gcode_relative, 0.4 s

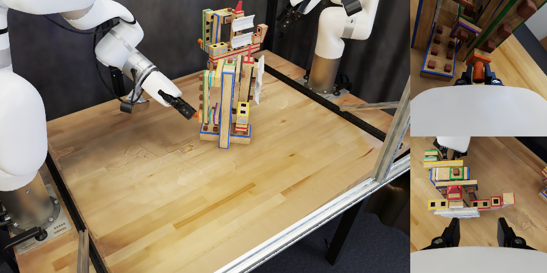R -73 -187 357, 35 36 -86, 71 -70 -1, 48. L 12 62 112, -77 -38 -51, -62 61 50, 18. Camera -679 499 700, 63 -45 -64, -58 -82 0

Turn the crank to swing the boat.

T1 G91 G1 X0.0 Y0.0 Z0.0 A0.0 B0.0 C0.0 S49.0
T2 G91 G1 X0.1 Y-0.2 Z-0.7 A0.0 B0.0 C0.0 S13.1
